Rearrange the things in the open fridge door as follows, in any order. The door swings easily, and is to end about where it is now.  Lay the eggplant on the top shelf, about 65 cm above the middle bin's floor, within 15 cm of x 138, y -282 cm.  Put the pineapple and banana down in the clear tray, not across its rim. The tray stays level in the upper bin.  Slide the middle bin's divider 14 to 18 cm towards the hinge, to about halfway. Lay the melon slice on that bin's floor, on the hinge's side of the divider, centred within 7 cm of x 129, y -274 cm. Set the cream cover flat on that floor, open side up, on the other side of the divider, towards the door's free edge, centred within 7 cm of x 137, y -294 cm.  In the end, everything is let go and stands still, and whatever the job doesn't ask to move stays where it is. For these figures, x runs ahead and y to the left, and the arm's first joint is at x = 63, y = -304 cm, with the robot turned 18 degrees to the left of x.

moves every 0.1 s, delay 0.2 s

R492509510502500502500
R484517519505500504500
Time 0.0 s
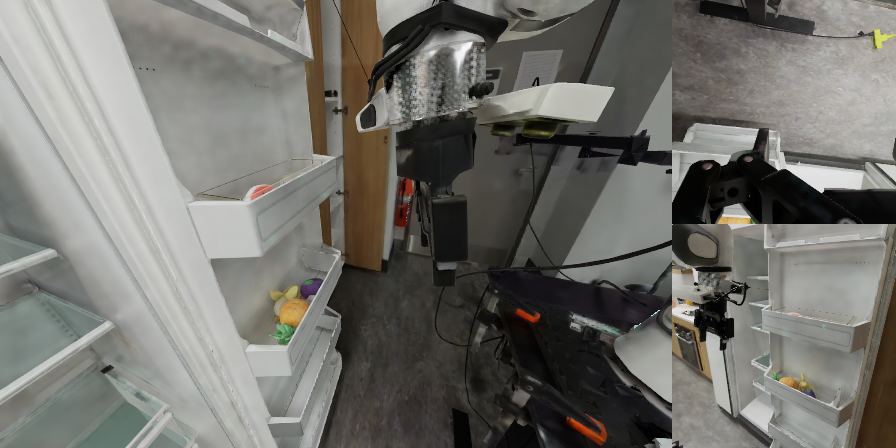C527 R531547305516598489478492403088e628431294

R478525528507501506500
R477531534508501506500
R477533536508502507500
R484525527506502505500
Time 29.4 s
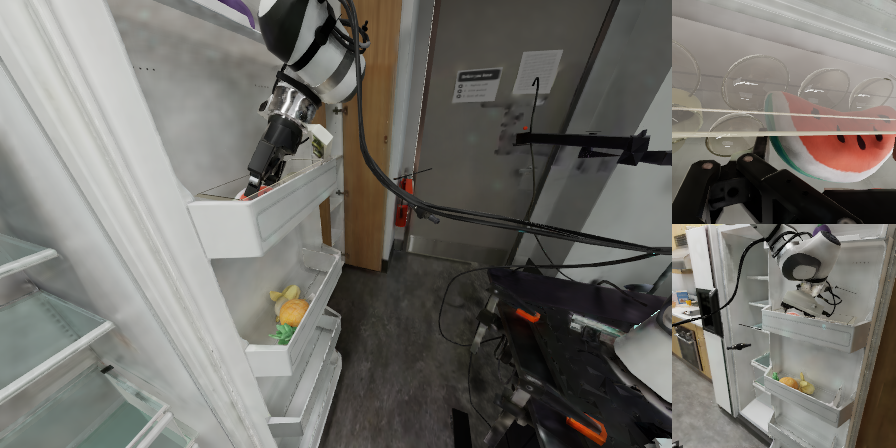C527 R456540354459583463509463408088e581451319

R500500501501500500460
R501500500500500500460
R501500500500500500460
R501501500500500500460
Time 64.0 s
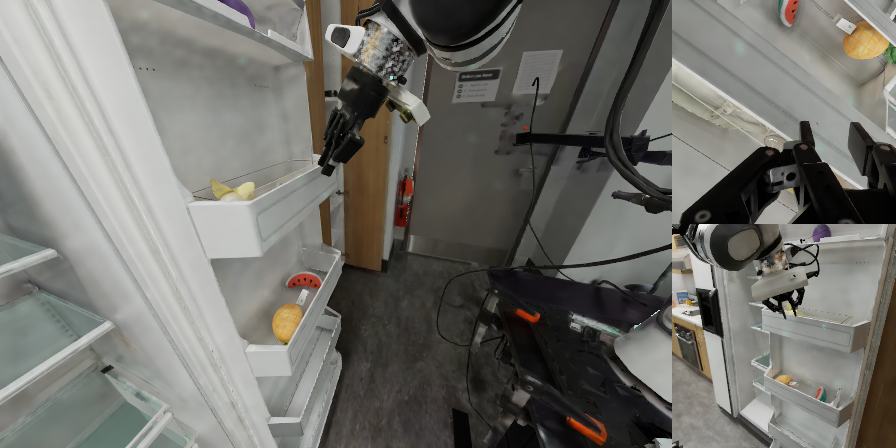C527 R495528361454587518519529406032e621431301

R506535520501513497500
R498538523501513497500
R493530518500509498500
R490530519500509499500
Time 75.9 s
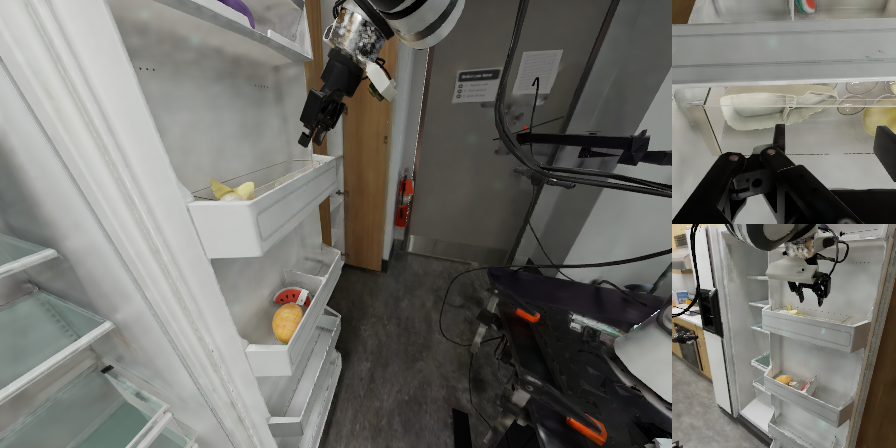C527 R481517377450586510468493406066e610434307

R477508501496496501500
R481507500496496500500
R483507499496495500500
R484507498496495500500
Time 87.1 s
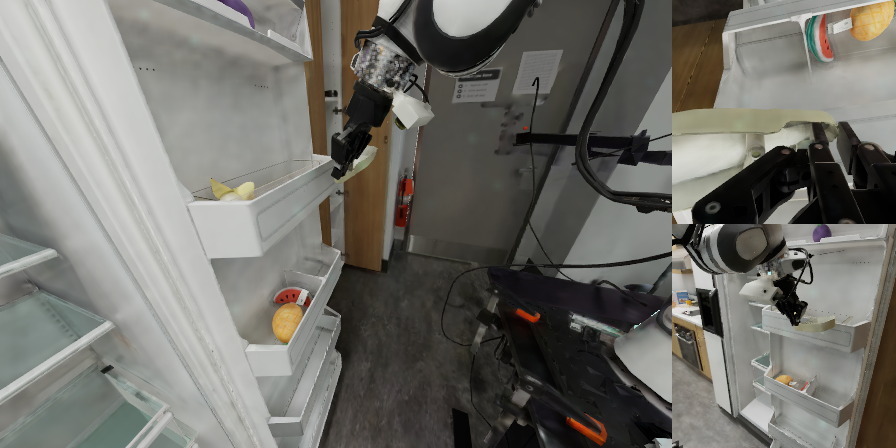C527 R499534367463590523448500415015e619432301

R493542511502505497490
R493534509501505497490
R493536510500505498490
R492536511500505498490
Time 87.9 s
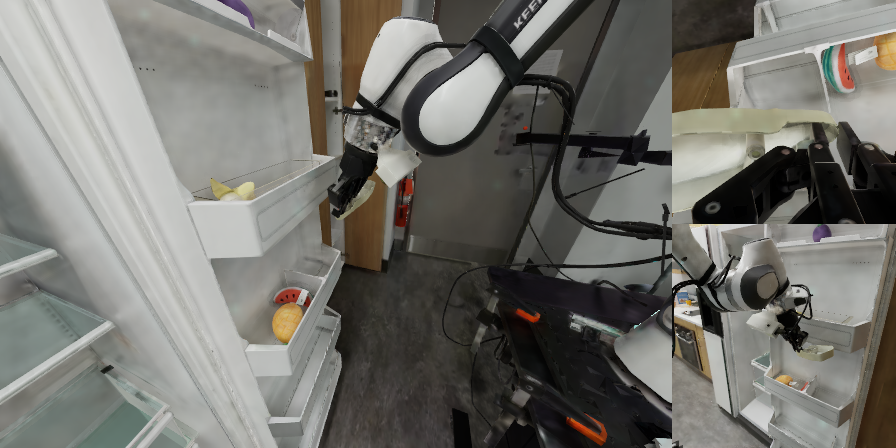C527 R498557370470592524443503418015e605436311

R487541518500503500490
R488533515
R485535515500503504490
R482537515499503508490
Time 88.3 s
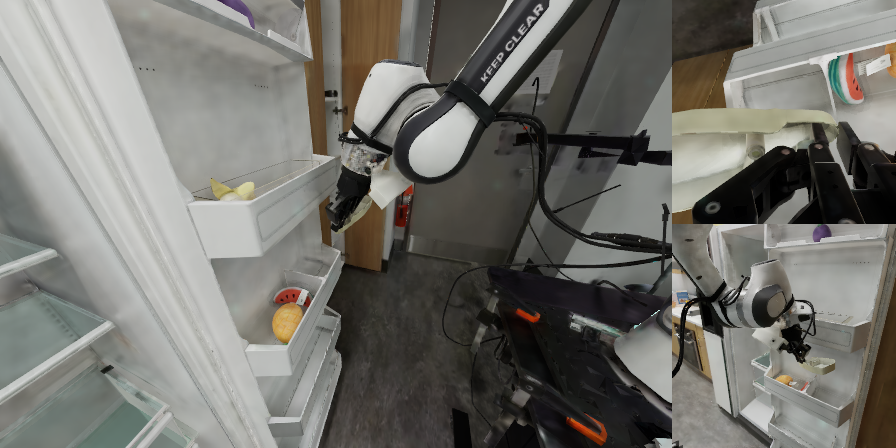C527 R497569373471593523442502419015e597441317

R482541516499503511490
R486534514499502508490
R482528515498504513490
R475521515498505518490
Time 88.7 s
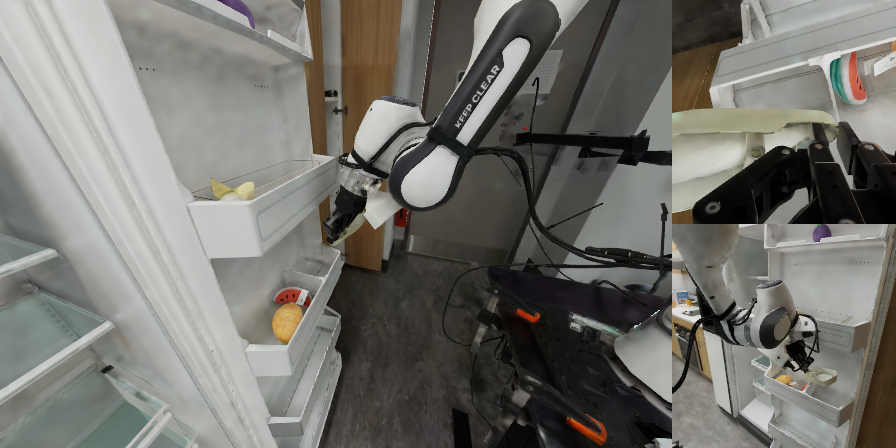C527 R493581376462590523441495420015e589448324

R467517516496506523490
R463517516493506525490
R458519518491505525490
R454521521489505524490
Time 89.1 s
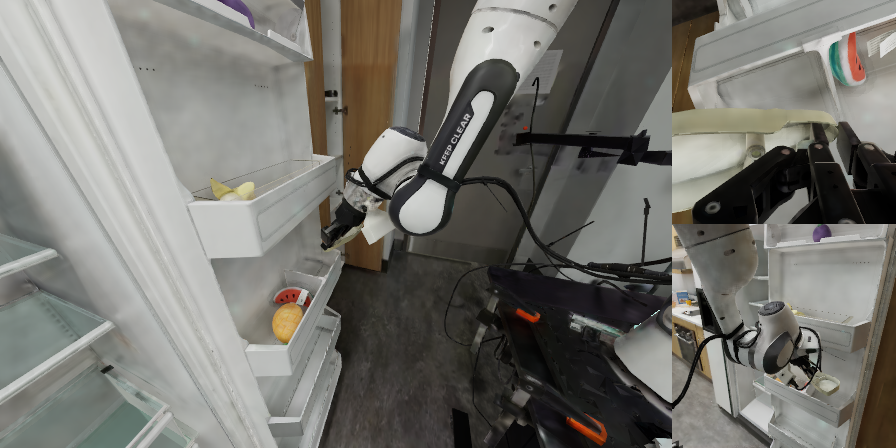C527 R487584379447582523440482422015e585456333

R461518518490503519490
R458518515492504515490
R454518512493504512490
R448519509493504510490
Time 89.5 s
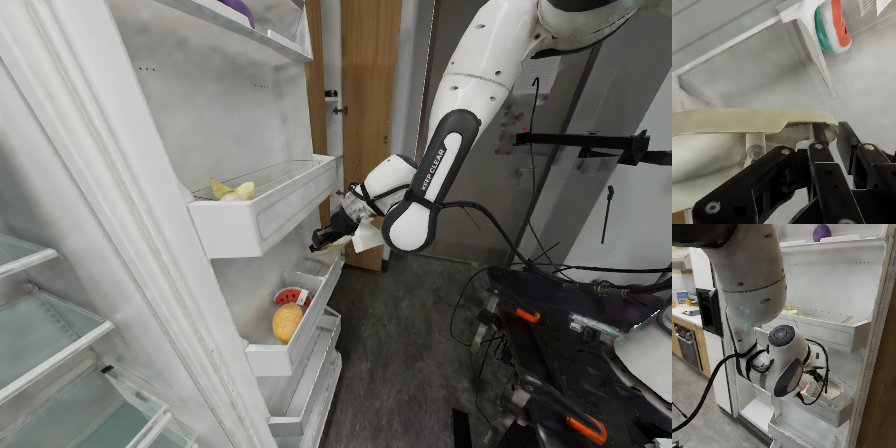C527 R476590385432571519442463427015e583470348

R455515505495503508490
R460522510494506505490
R464529514494510502490
R463535517493512500490
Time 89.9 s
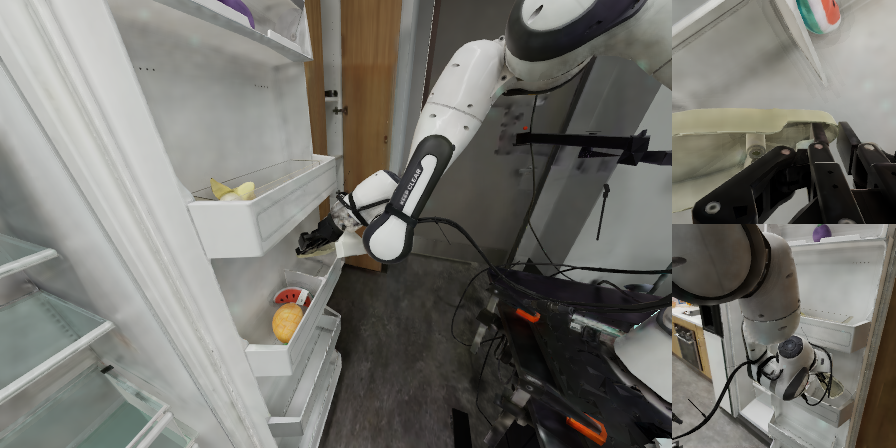C527 R465595388427566518442456432015e579481352

R469529511494509499490
R475534513494511496490
R482538516493514494490
R486536517493514493490
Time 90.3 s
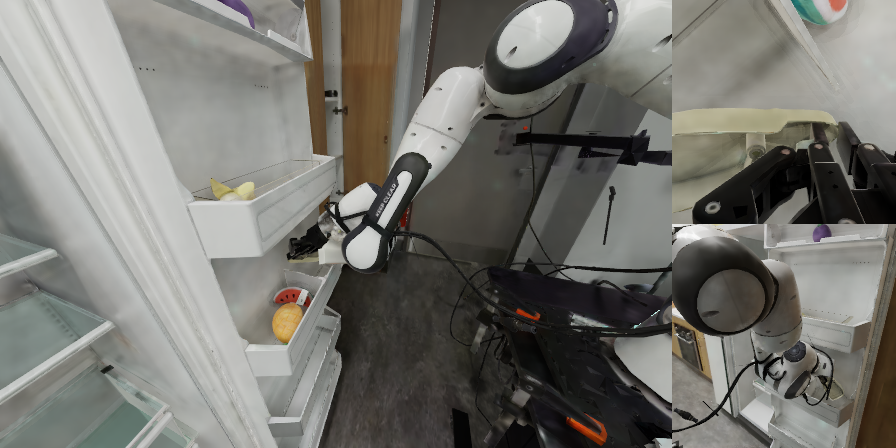C527 R458602390429567521437452440015e574489351

R492533511494512492490
R498529507494511492490
R503526506495510492490
R504520505496508494490
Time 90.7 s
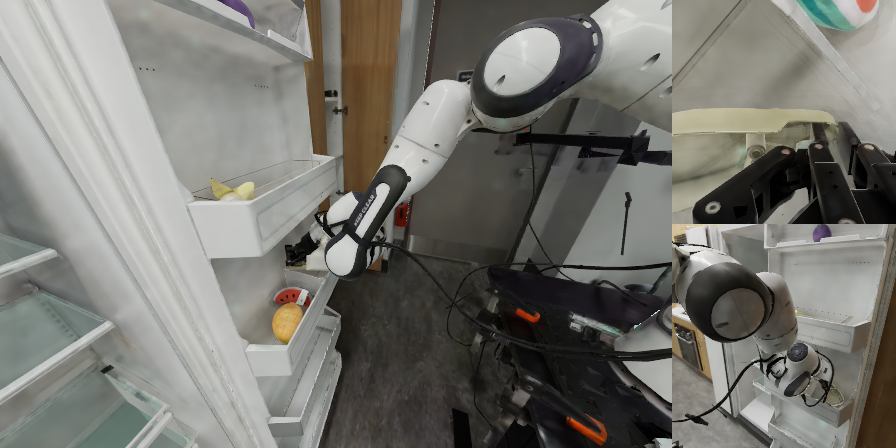C527 R457612394437574526425453453015e568495346

R503517504497506495490
R503515504497505495490
R503514504497505495490
R502513504498505495490
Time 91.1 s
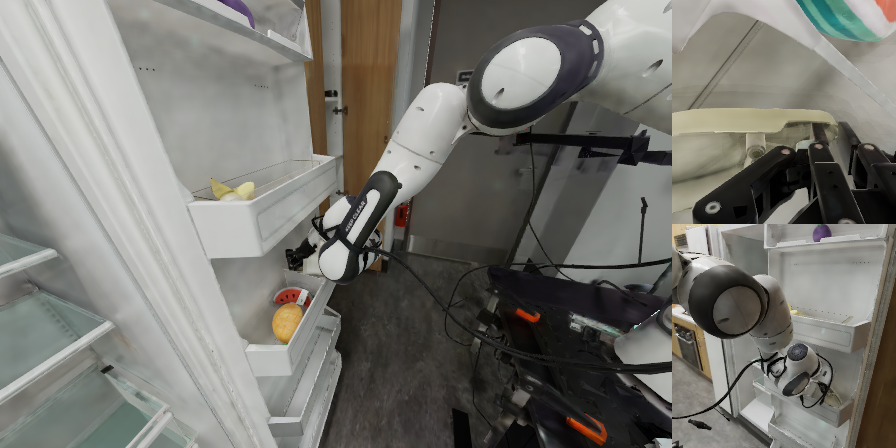C527 R459616396442577527421455458015e565496343

R501513503498505496490
R500513502498505496490
R499512501498504497490
R498509501498503497490
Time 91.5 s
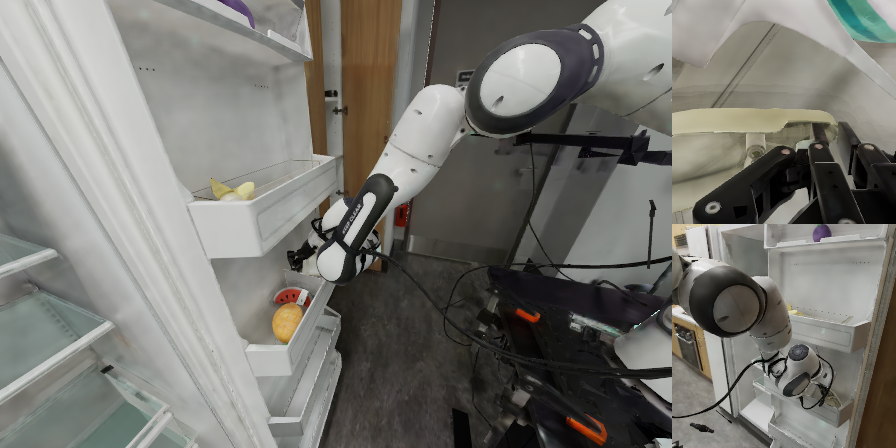C527 R460619397445578529418456462015e564497341

R498506501499502498490
R498505501
R498504500
R498504499
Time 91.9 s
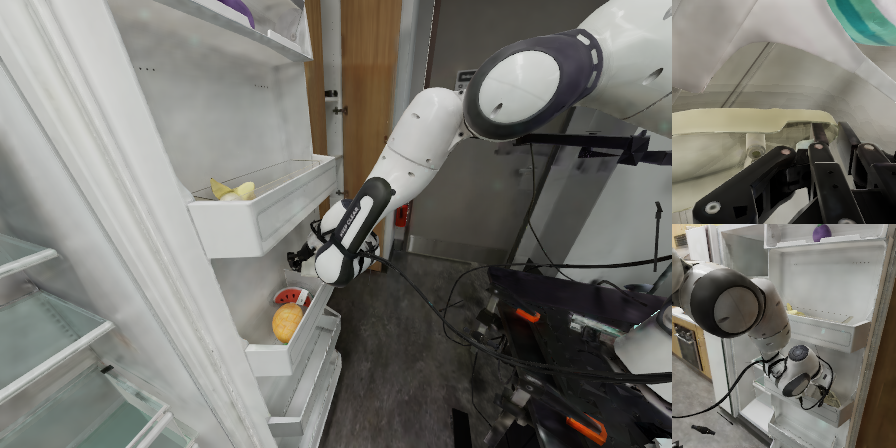C527 R460620397446579529418457464015e563498340

R498503499
R498502499
hold
hold
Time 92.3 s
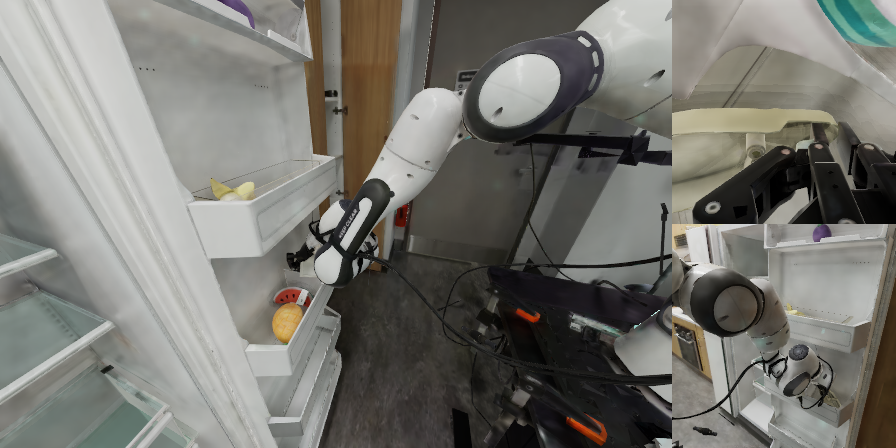C527 R459621397447580529417457464015e562498339

hold
hold
hold
hold
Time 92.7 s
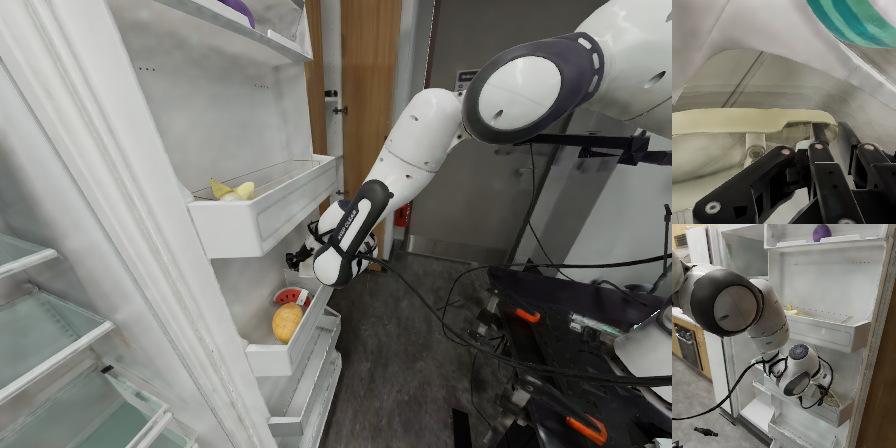C527 R459621397447580529417458465015e562499339

hold
R501500500499500500520
R501500500499500500520
R501500500500500500520
R500499500500500500511
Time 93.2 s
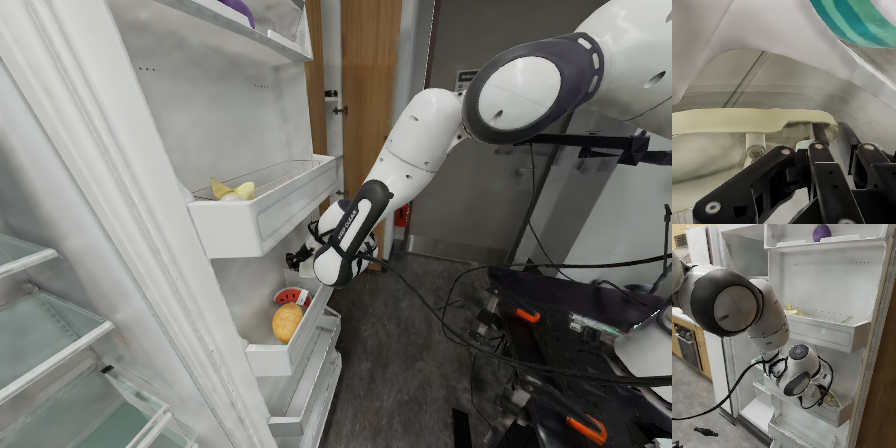C527 R460621397447580529417458465023e562499339

hold
hold
hold
hold
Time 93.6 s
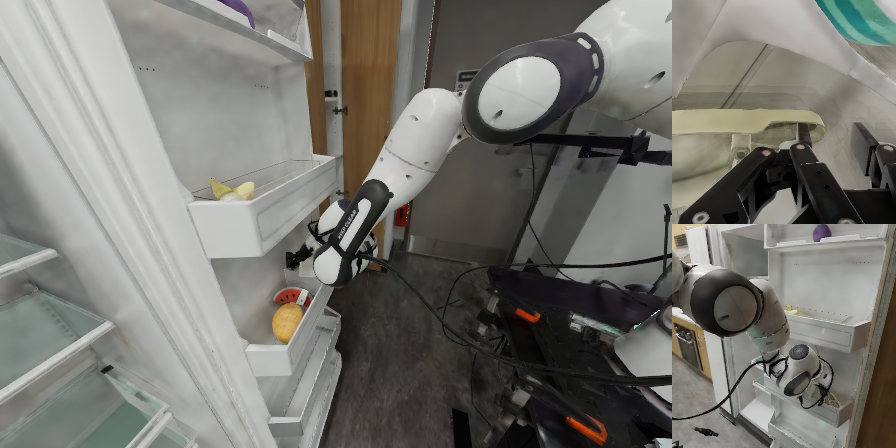C527 R460621398447580529417458464035e562497339

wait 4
R507491498501498500500
R513482498503496499500
R520470495504493499500
R527460493506491499500
R531449480508486499500
R534442469509482499500
R530448456508480499504
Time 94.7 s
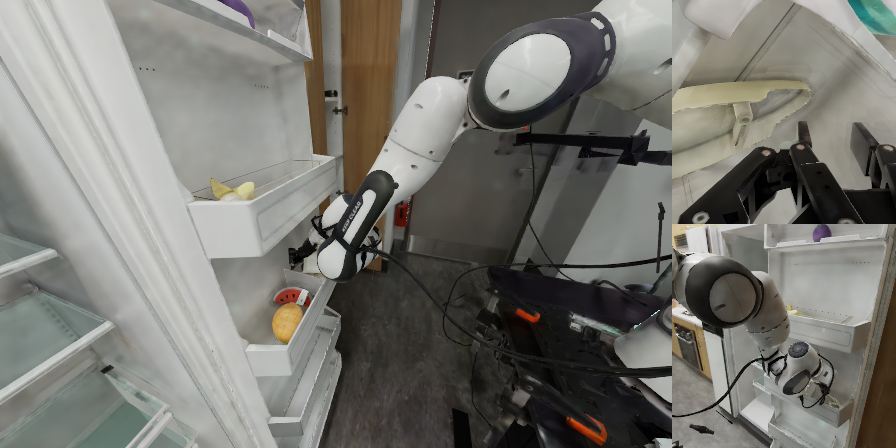C527 R463614398446578530419460458035e565491340

R527456450507480499500
R524464449507482499500
R518473448506482499517
R513478447505482499517
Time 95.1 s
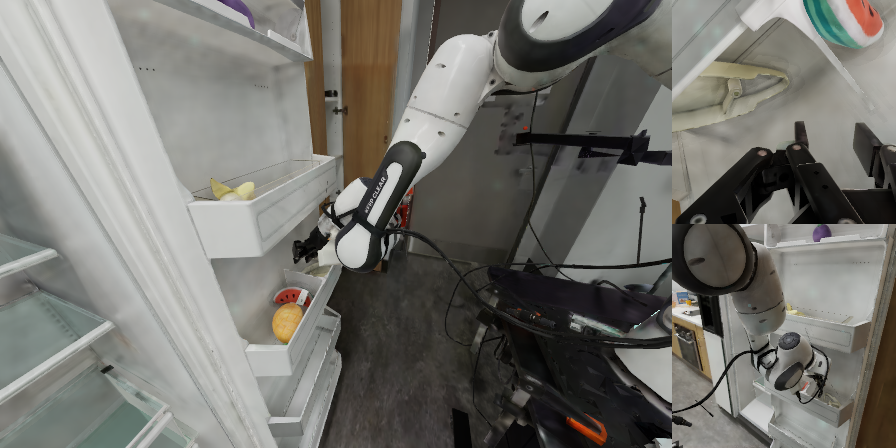C527 R469602386441577525427463442039e570478340

R509481452505484500515
R506485454504484500523
R504489456504484500517
R503491459503485500514
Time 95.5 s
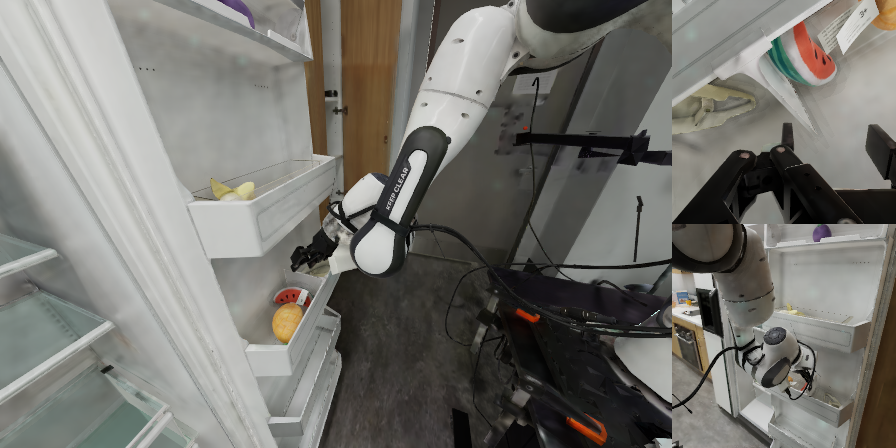C527 R470598370439577518437467430063e573472338

R503491472503489500505
R501497481502490500515
R499502487501491499515
R497505489501491498515
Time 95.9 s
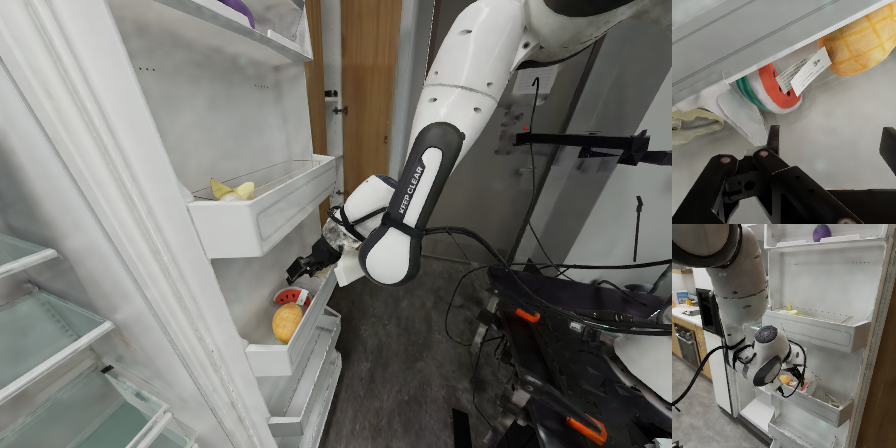C527 R470599360439578512444468424076e573470337

R496508492500492498509
R494508494500493498500
R491507496500493499500
R490507497501494499500
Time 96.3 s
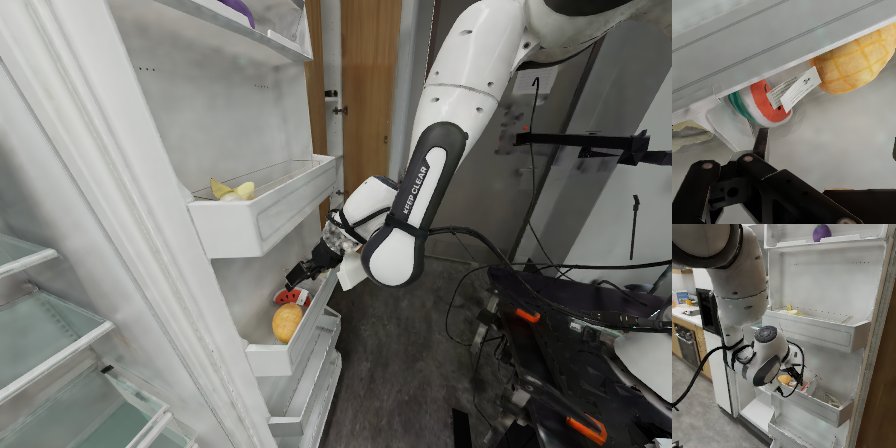C527 R471601357441580509447469421088e573471338

R489506498501494499500e497509505
R488506497501494499500
R489505498501495499500
R490503500500496500500
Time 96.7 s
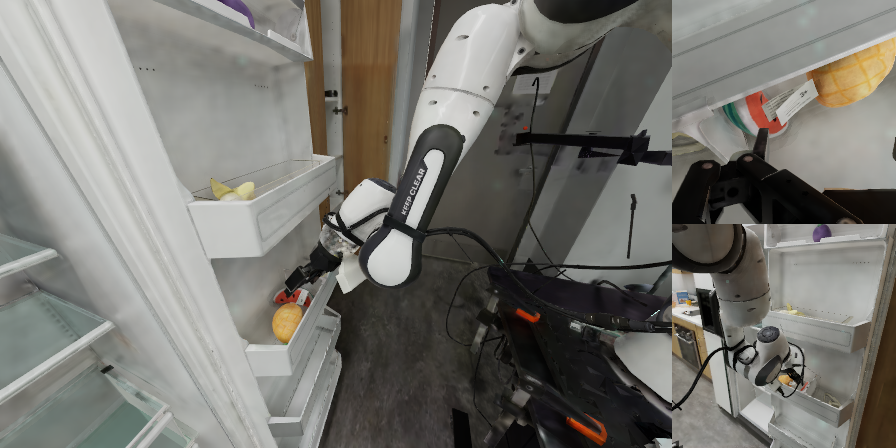C527 R470604356443582506450471419088e573472339

R491501500500497501500
R492500500
R493499501
R494499501
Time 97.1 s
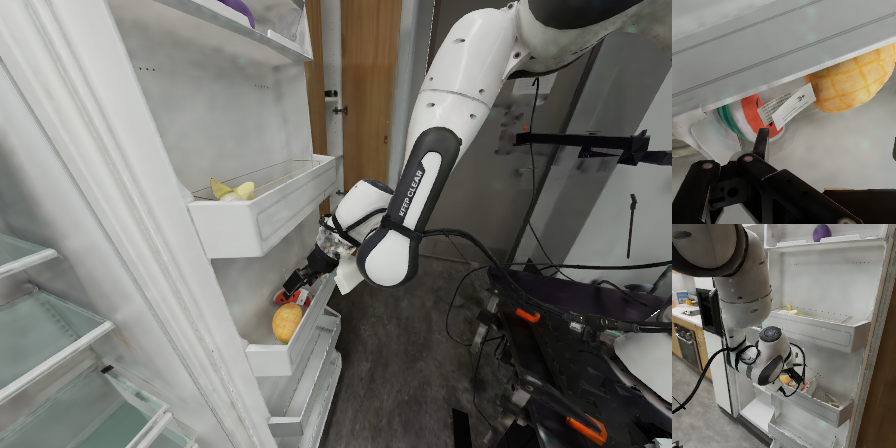C527 R469605356443582505451471418088e573473340

R495499501
R497500501
hold
hold
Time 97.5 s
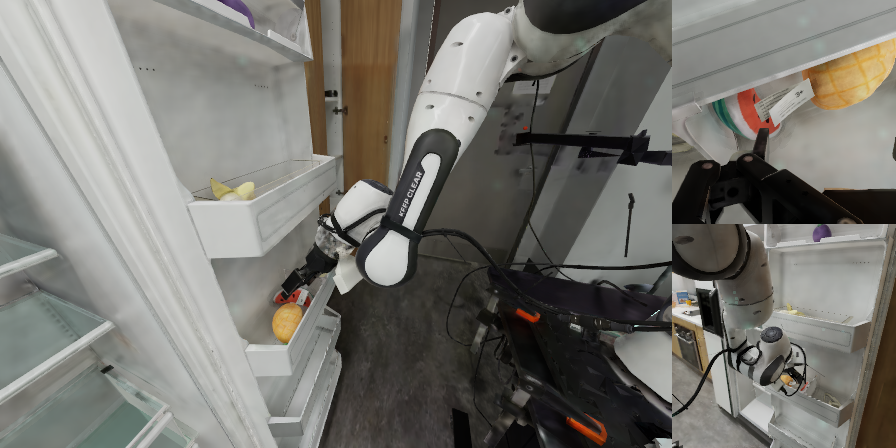C527 R468604356442582504453471417088e573474340

hold
hold
hold
hold
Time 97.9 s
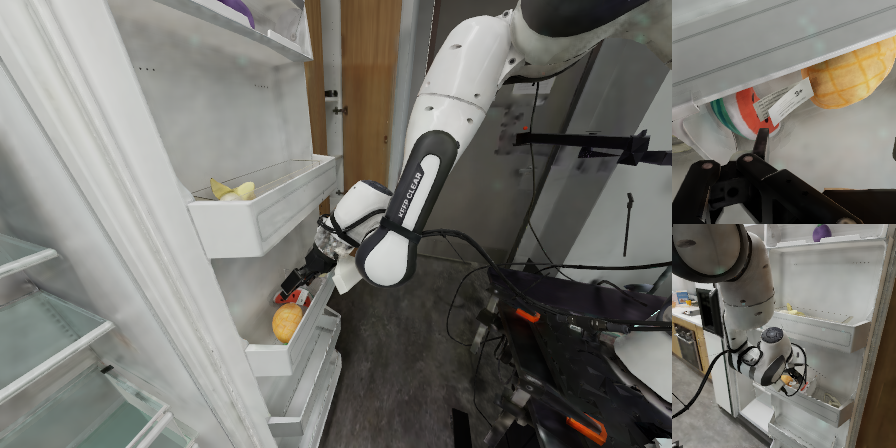C527 R467605356442582504452470417088e573474341

hold
R493507493501495498500
R485515486501490496500
R485523479499486492500
R488528479498485490500
R492524485498487491500
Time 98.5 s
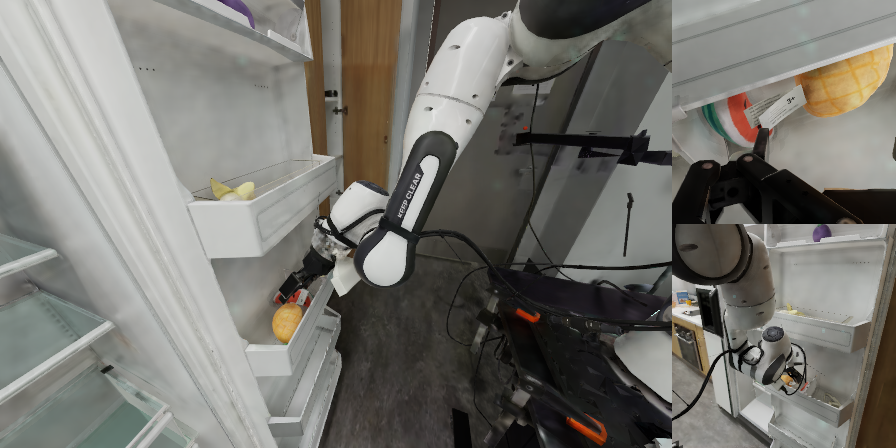C527 R466607352446584499457472414088e572476341

R495523492498491494500
R496521495498493496500
R497520495498495498500
R497517496499496499500
